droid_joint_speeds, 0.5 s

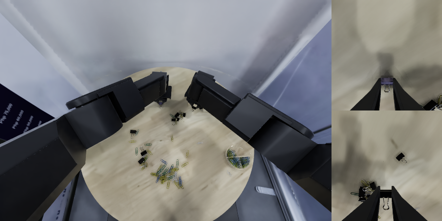R joints -36 8 53 -64 -50 -68 72, 567 -101 64, 0 1 -100, -47 -88 -1, 17. L joints 46 0 -68 36 61 30 -62, 617 60 18, 1 1 -100, -6 -100 -1, 18. Torso joints 168. Base. Camera 218 25 645, 49 1 -87, 1 -100 -1

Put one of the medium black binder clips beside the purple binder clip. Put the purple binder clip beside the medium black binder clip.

[0.00, 0.01, 0.02, 0.00, -0.01, -0.01, -0.01, 0.90, 0.00, 0.04, 0.01, -0.05, 0.01, -0.01, 0.00, 0.71, 0.000, 0.000, 0.000, 0.000]
